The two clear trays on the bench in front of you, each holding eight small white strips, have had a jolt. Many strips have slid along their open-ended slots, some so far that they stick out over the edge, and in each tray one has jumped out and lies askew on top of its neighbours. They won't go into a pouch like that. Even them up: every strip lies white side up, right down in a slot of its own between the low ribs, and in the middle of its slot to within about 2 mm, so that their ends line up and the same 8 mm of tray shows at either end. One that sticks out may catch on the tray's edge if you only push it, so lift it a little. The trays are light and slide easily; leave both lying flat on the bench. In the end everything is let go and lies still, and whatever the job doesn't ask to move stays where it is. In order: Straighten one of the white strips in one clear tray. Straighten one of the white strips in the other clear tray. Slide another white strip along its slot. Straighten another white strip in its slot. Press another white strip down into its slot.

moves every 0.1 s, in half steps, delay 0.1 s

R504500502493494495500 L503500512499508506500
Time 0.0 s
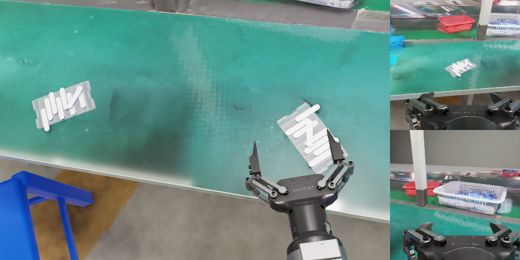C568 R509680316489527596599498512103e517661153 L375684296531557577593498464104e379651150

R507500505487486489500 L508500523495518511500
R513492511484480481500e598498537 L511500535494526517500e376492550
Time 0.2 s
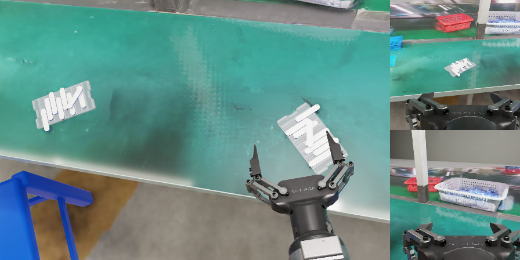C568 R509682316486531594599496516103e520661154 L375684297532558575592500460104e375651152

R515492513482478480500e613492547 L512502541492528521500e360482566
R515492513482476478500 L514504541490530521500
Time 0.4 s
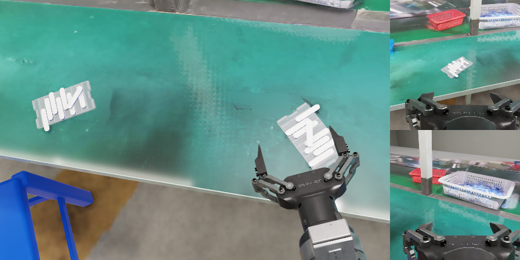C568 R510682317482539590597492523103e529661158 L377684301535562570587505452104e362650158

R515492513482474478500 L514502543492530519500
R515494513480474478500 L510504543492530521500e345408601
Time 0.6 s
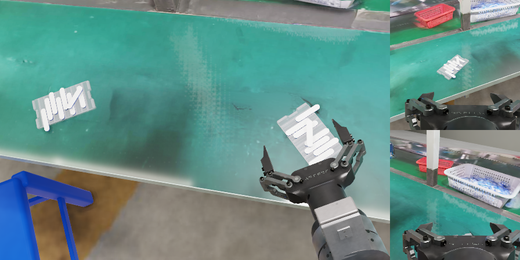C568 R511682318477547585593487533103e540660164 L378684306538567564581509442104e347646166

R517498512480476478500 L510508541490532521500e360398614
R517500512480476478500e689366602 L510512539490532521500
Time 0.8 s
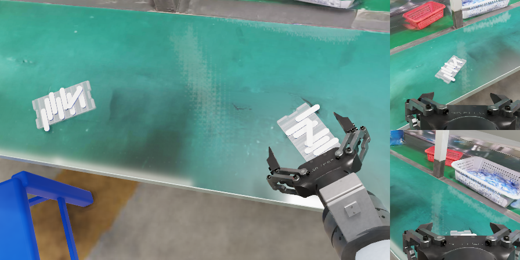C568 R512682319473555579589483543103e552655172 L380684310540572558573513433104e332637177

R519506510480476476500e684326617 L508510541490530521500
R523510510479476474500 L510506543490530521500e428400629
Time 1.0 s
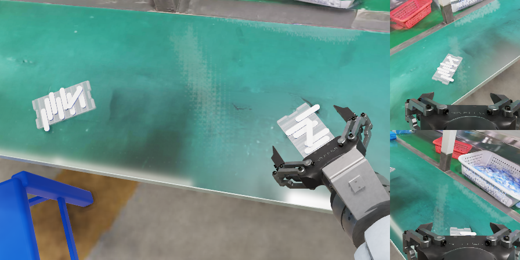C568 R513682320470563572584481551103e570642182 L382685314540577550564516425104e322628189

R519510508478476476500 L508504545492530521500e439374636
R519508510478476478489e559362613 L504506544492530523500
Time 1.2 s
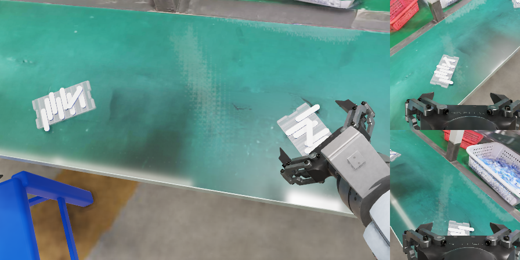C568 R514683321470571564577479560103e582626194 L384685319540581543554517417104e315617203

R523506514480476476489 L502508544492528523500
R523506514480476476480 L500506546492528523489
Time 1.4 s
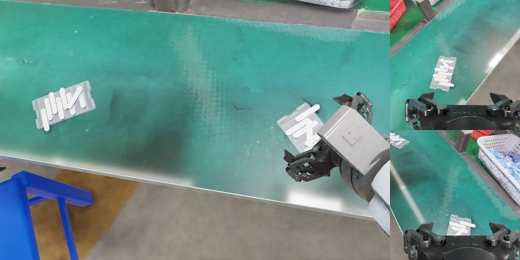C568 R515684321470578555570478568098e587614204 L386686323539585536543518412104e312600218

R523508512475474474486e509402598 L496510545490528525489
R531510513473470468479e498366625 L502516542490530523480
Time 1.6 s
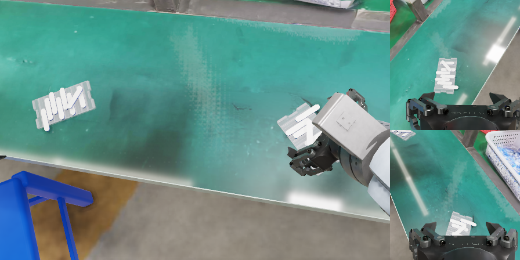C568 R514685322470581550564479573087e589608211 L387686328535589530532519407099e315578235

R543510512468466463486e483344640 L506514542490530521486
R555512513464464457480e472338649 L506514544490530521480
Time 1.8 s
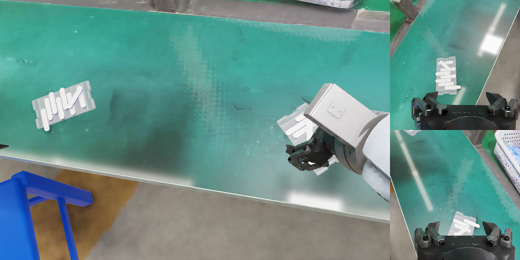C568 R511687322469585542557482580072e589602220 L388687333530593521517517403084e323567250

R576510517463462451486e458332653 L509512547492530521486
R590506521463462447491e444336650 L505512548494530521480
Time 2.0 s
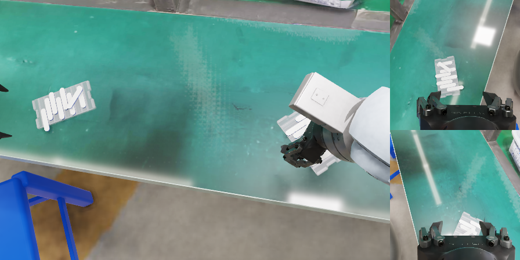C568 R509689322469589534550485585065e587597228 L389688336527595516507515401076e329564258

R595502525467466449500e433350637 L506514546492528521486
R577496531476472458500e427386614 L506514546492528521491
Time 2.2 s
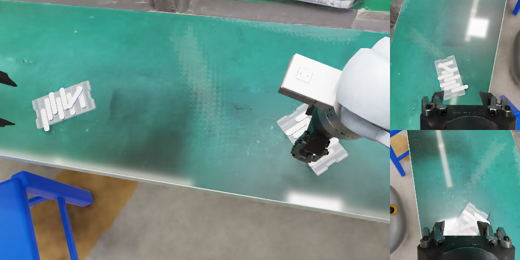C568 R514692322479596518536490593060e583585241 L391690340521597511496512401065e336561266

R538504520481478472500 L506514546494528521500
R515508507487486485500 L501510532495518513500
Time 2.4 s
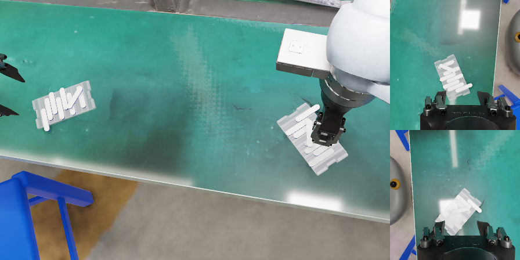C568 R519692324491599509526494596060e576575252 L392691344515599506484509402060e344560274

R507506505491490491500 L502510526497514510500
R508506503493492493500e461464536 L500510524497514512500
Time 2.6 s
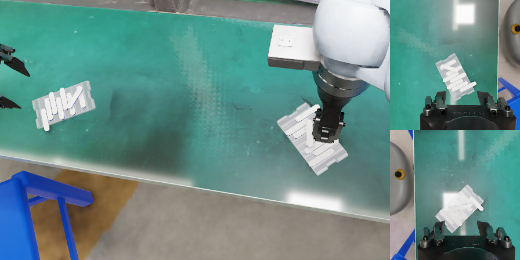C568 R520693325495600504521497598060e571572257 L392692347511599504478506403060e349560278

R504506504493492493500e455460536 L508510521495516511500
R511502505495494490500 L504508520497514508500
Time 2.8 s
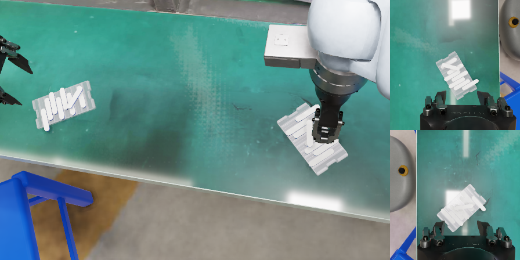C568 R520694325497600501518500598060e568569260 L393693349507600502472504404060e353560281

R504500504498498496500 L499506514498506504500
L501504510498506504500
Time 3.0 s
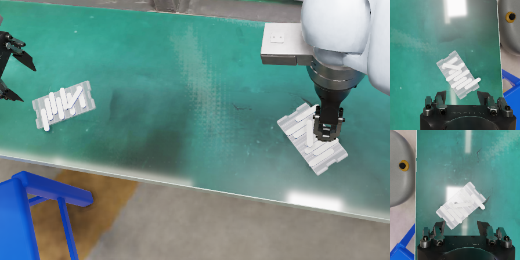C568 R521694325499600500516501599060e565567263 L393694350505600501468502405060e356561284

Re477472510 L503506510499508506500
Re471464513 L505508510499508506500
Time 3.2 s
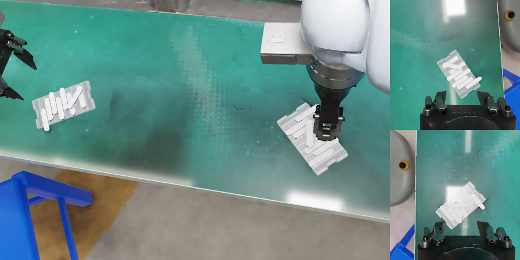C568 R520694325499600499516501599060e564566263 L393694351503600500466501406060e358561285

R506498503 L503508510497508506500
L501508510497508506500
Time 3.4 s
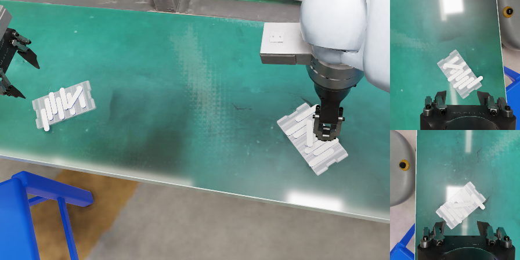C568 R521694325500600500516500599060e562563264 L394695352501600499464499407060e360561286

L501504508
Re479480510
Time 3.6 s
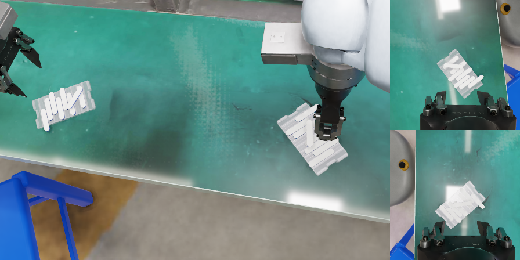C568 R521694325500600499516501599060e562563264 L394695353499600498462498408060e362562288

Re481480508
R502498502
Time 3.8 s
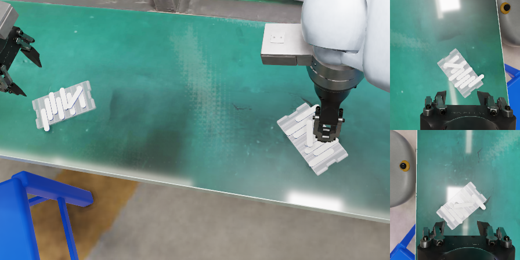C568 R521694325499600499516501599060e561562265 L394695353499600498461498408060e362562288

hold
hold
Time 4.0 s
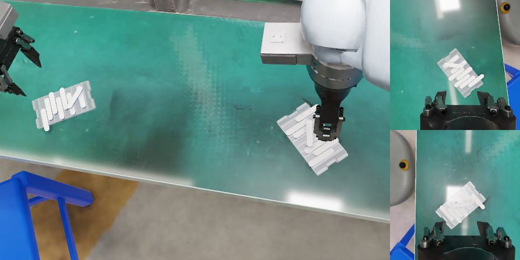C568 R521694325500600500516500599060e560561265 L394695353499600498461498408060e362562288

hold
hold
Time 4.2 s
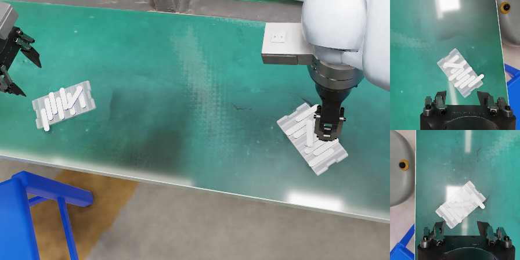C568 R521694325500600500516501599060e560561265 L394695353499600498461498408060e362562288

hold
hold
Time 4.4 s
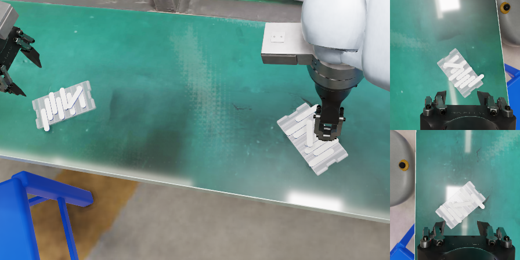C568 R521694325500600500516501599060e560561265 L394695353499600498461498408060e362562288

hold
R494514505500496500500 L514514501500502500500
R489526507500494500500 L526528500500506498500
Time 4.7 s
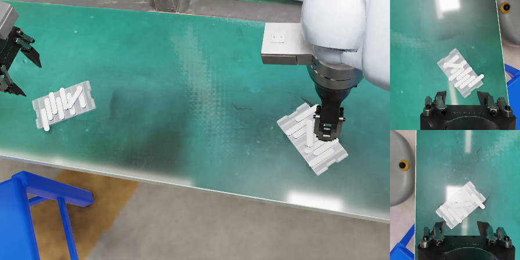C568 R521694325499600500516500599060e560561265 L394696353499600498461498408060e363563288

R485544508498494498500 L538544498500508500500
R481548510500492498500e464514540 L536548499500508500500
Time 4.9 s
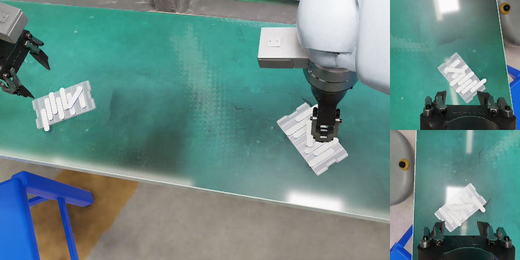C568 R519697326500600499513501599060e558562268 L398699353499600498459498409060e364565290

R487534507e467502529 L526532500
R496528502500496500500 L516528500500504500500
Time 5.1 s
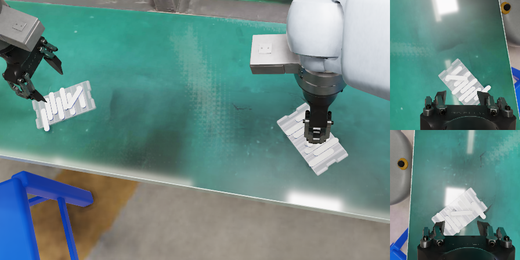C568 R517702327500600500510500599060e555564271 L401704352499600498456498410060e367567292

R496528504500496500500 L517528504
R494532503 L520532498500504500500
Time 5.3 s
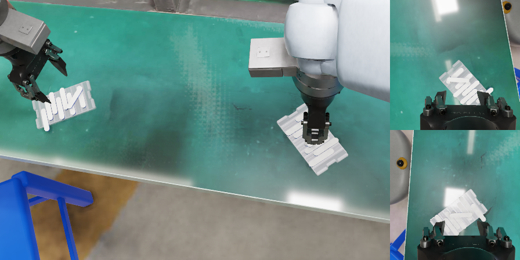C568 R516704327500600500509500600060e553564273 L403706353499600498455498411060e368569293

R494526505498496500500 L514526499500504500500
R498514504e479498514 L508514501
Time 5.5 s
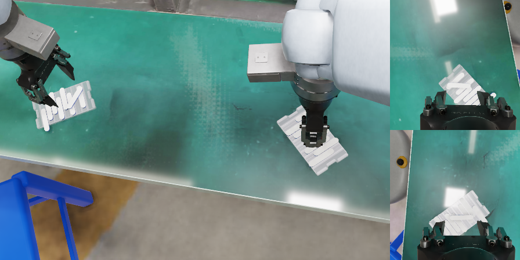C568 R516707327500600499508501600060e552566274 L405709353499600498454498411060e369571294

R500510502e479494512 L504512502
R502510504 L502512504502502500500
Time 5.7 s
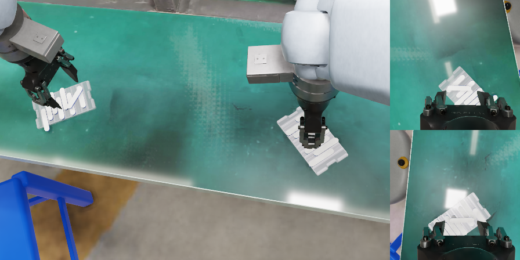C568 R515708327499600499507501600060e550566276 L405711352499600498453498412060e370572295

R502512502502498500500 L504514500
R500514500 L504512500
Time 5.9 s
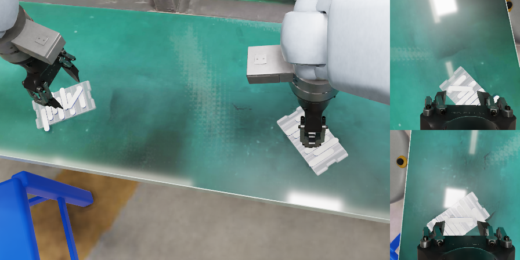C568 R515709328500600499507501600060e549566276 L406712353499600498453498412060e370573295

R500514498 L504514500500502500500
R500514498e487502509 L504512502
